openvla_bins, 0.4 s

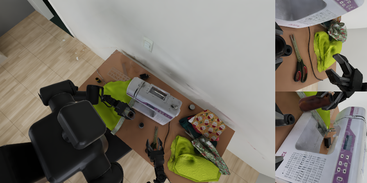R 101 316 822, -11 -72 69, 99 -12 4, 59. L -41 167 880, 75 59 28, -54 80 -25, 38. Camera 1080, 0 -29 -96

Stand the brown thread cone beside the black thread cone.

128 128 128 128 128 128 144 133 150 184 134 121 128 55
